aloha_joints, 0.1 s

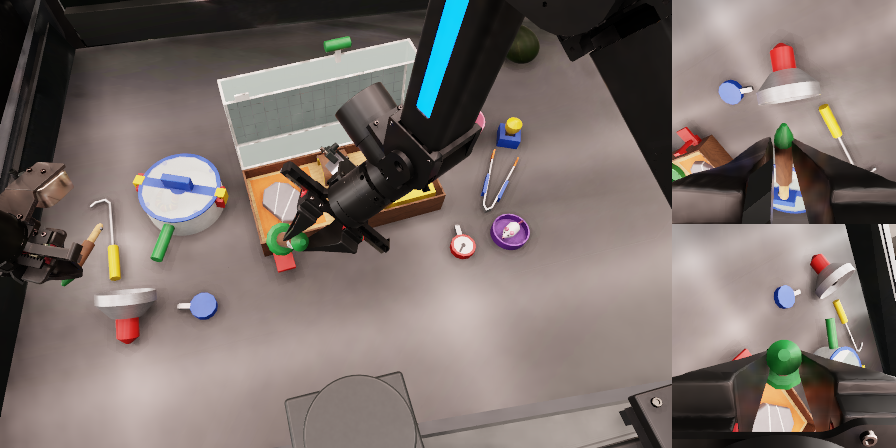R joints 24 148 63 20 -41 60, 322 18 149, 1 72 -70, 45 62 64, 22. L joints 15 136 67 -22 16 43, 344 296 161, 4 -27 -96, 46 86 -22, 13. Camera 32 38 713, 47 -11 -88, -24 -97 0
[0.255, 2.367, 1.175, -0.383, 0.276, 0.749, 0.16, 0.412, 2.585, 1.103, 0.343, -0.715, 1.052, 0.26]

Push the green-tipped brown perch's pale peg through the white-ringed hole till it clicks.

[0.202, 2.403, 1.242, -0.558, 0.368, 0.823, 0.00, 0.402, 2.568, 1.080, 0.374, -0.727, 1.246, 0.00]
